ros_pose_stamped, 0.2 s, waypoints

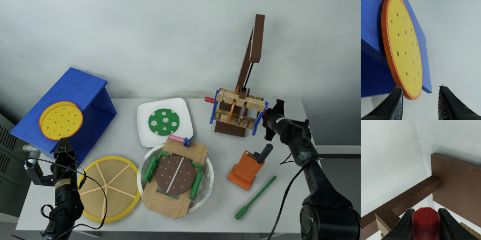R 470 -311 188, 74 3 -68, -67 22 -71, 17. L 318 364 263, 94 31 -13, 20 -21 96, 26. Camera -2 -11 944, 51 2 -86, 0 -100 -2
right_pose: {position: {x: 0.4702, y: -0.3107, z: 0.1884}, orientation: {x: -0.576, y: 0.711, z: -0.239, w: 0.324}}
right_gripper: {position: 0.0169}
left_pose: {position: {x: 0.3180, y: 0.3638, z: 0.2631}, orientation: {x: 0.516, y: 0.548, z: 0.580, w: 0.312}}
left_gripper: {position: 0.0262}

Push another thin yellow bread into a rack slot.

right_gripper: {position: 0.0000}
left_pose: {position: {x: 0.3183, y: 0.3643, z: 0.2535}, orientation: {x: 0.467, y: 0.564, z: 0.589, w: 0.342}}
left_gripper: {position: 0.0258}
